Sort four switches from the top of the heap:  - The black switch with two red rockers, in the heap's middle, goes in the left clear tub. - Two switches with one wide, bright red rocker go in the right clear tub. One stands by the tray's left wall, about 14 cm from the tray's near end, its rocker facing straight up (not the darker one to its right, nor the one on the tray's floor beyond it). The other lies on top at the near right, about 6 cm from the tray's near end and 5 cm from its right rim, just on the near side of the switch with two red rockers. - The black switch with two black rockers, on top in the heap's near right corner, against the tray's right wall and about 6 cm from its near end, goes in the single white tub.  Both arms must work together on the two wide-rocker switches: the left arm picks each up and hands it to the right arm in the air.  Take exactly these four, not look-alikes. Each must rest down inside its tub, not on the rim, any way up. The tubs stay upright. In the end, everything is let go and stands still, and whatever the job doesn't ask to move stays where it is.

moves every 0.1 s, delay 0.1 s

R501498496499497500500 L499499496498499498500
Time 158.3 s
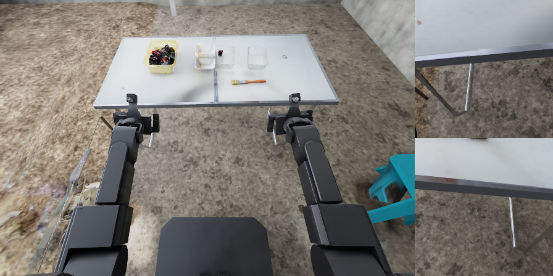C560 R570631350508554584599485501099e577607232 L435630351490554584599514503099e430607233

R502495493498494500500 L501496494496499497500
R508492484497490499500 L499490488493497494500
R511488478496486499500 L498487483491495491500
R513485475496485498500 L496483481491495490500
R514483475496485497500 L499483480490495489500
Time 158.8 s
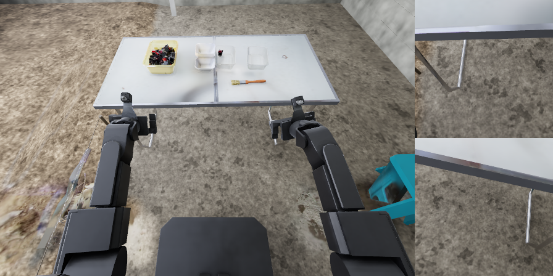C560 R569630343491561579597487521099e587604229 L433629345492567574600505506099e431607232

R512482475496484498500 L499483480490494489500
R512484475496484498500 L501484480490494488500
R513485475496484498500 L500484481490495489500
R512486475495484498500 L499482482490495489500
R513486475495484498500 L498482483490494489500
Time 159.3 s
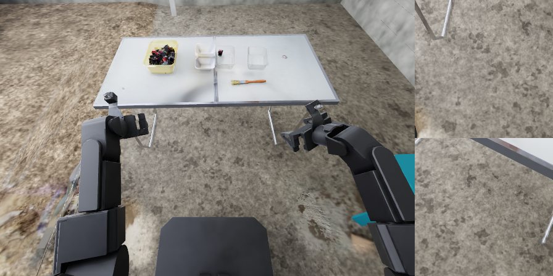C560 R572624329468569565585491552099e606594223 L431625332501584554598488518099e432608231

R512486476495484499500 L498480485491494489500
R512488477495485498500 L501481489494495491500
R510491481496488498500 L501484493496496494500e461488503
R508494484496490498500 L503488494496498494500e439479502
R505498486496492499500 L493491494497504504500
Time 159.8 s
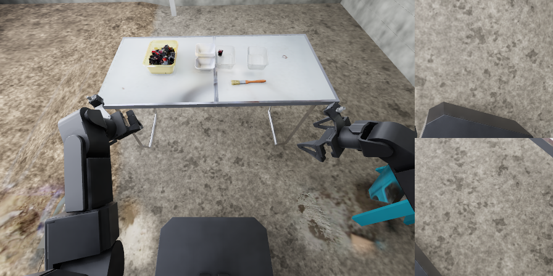C560 R576617318453573549568495573099e620582222 L431620325513591540590472532099e427606232

R505499488496494499500 L498496495
R504499491497495499500 L508500496499501499500e485493501
R504500492498495499500 L507499497498501498500e479489502
R503500493498496500500 L501497496498503502500
R504501496 L500496499
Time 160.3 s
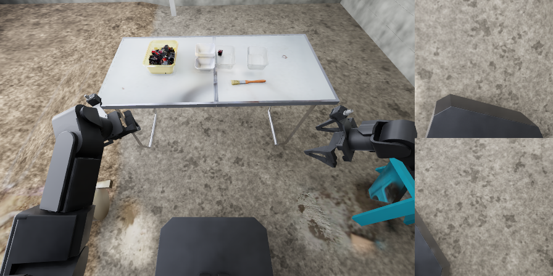C560 R577614313448575540558497581099e625576222 L430619323513592536591474533099e412600233

R505501496498498500500 L503497500e483490503
R504501494497497500500 L503497500e477486504
R506502496497498499500 L499496499500503503500
R505502500 L503497501
R503502502 L504499501e493495503
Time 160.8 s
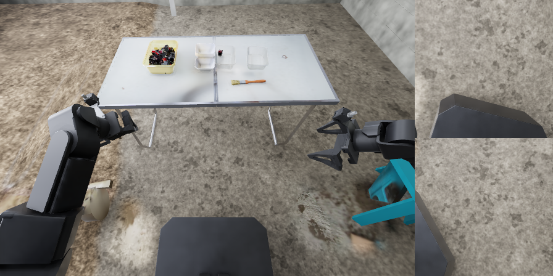C560 R577614310446576535554500584099e627573222 L429618322512593536592476532099e406596234

R503502502 L504499502e493495503
R503501502 L503499501
R503501502 L497498501
R502500502 L497499500
R501499502
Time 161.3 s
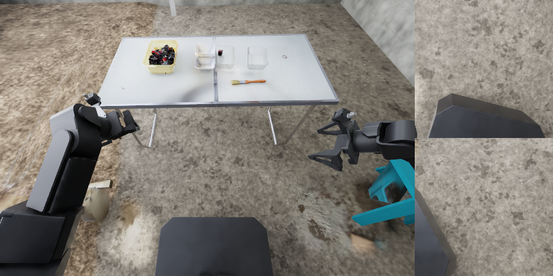C560 R578615310446577534554501584099e627573222 L430618322513592536591475532099e405596234

R500499502
R501499502
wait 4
B505500500
B510500499
B515500500
B519500500
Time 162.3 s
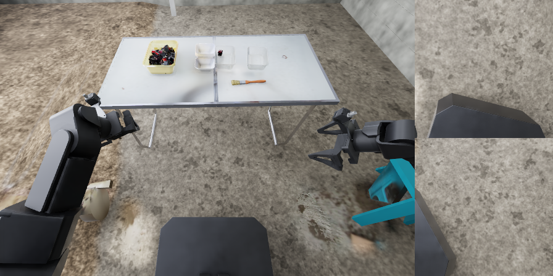C560 R578615311446577534554501584099e627573223 L430618323513592536591475532099e404595235

B520500500
B521499500
B521499500
B521499500
B521499500
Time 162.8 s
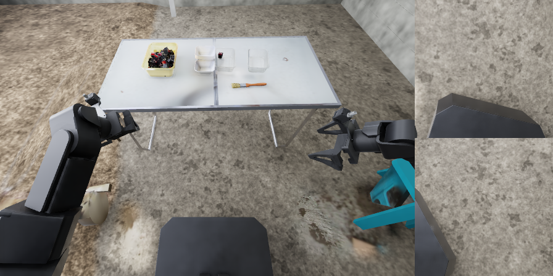C560 R580614309445577533553501585099e631573223 L432618319513592536591475533099e407595230

B521499500
B521499500
B520499500
B520499500
B520499500
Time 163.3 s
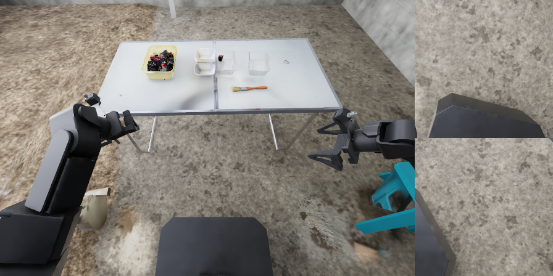C561 R580614309445577534553501585099e630573222 L431618319513592536591475533099e407595231

B521499500
B521499500
B521499500
B521499500
B521498500
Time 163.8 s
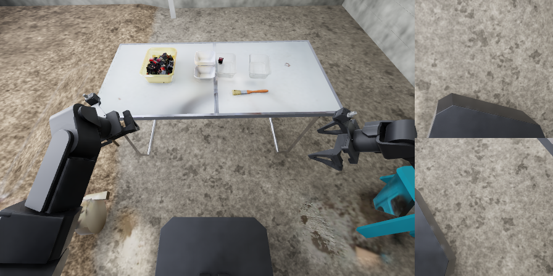C561 R577616309446577534554501584099e627575221 L429620321513592536591475532099e404597233

B521498500
B521498500
B520499500
B520499500
B520499500
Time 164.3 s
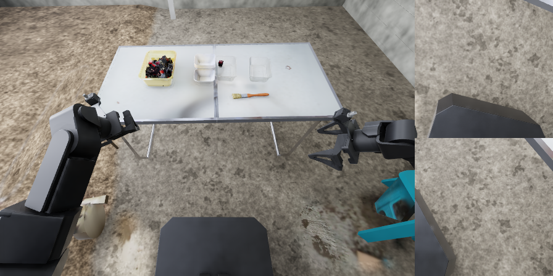C560 R576612308446577534554501584099e625571221 L427616319513592536591475532099e402593231

B521499500
B521499500
B521499500
B521499500
B521498500
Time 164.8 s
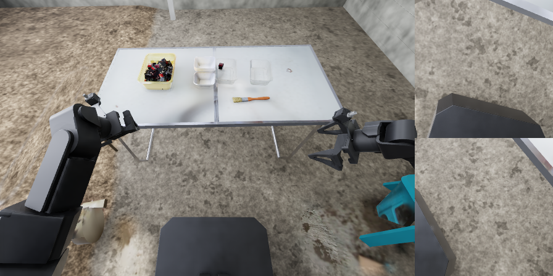C561 R578614313445577534553501585099e629572226 L430617324513592536591475533099e405594235

B521498500
B521498500
B521499500
B521499500
B520499500
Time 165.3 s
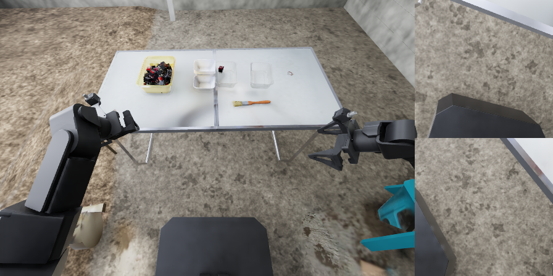C560 R580618313446577534554501584099e630577225 L431622324513592536591475532099e406599236

B520499500
B520499500
B520499500
B521499500
B521498500
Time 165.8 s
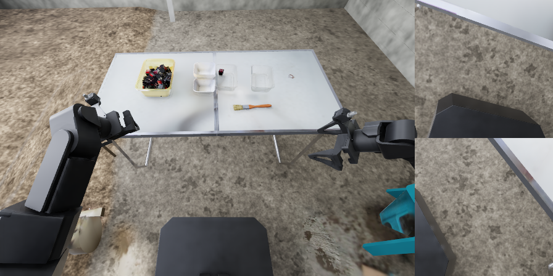C560 R578612310446577535555501584099e627571222 L430616323513592536592475531099e404593235

B521498500
B521498500
B521499500
B521499500
B521499500
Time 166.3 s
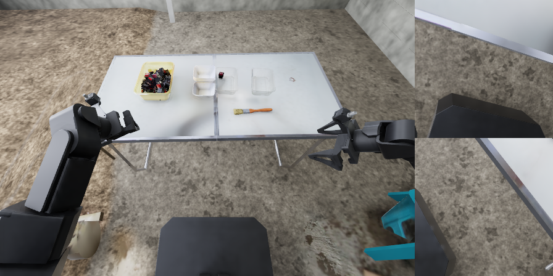C560 R580617312446577534553501585099e630576225 L432621323513592536591475532099e406598235

B521499500
B520499500
B520499500
B520499500
B521498500
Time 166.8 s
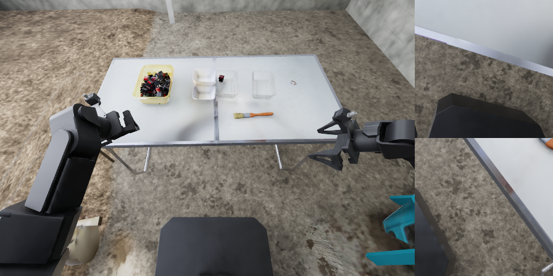C560 R579617314446577534554501584099e629576227 L431621325513592536591475532099e405598238

B521498500
B521498500
B521499500
B521499500
B521499500
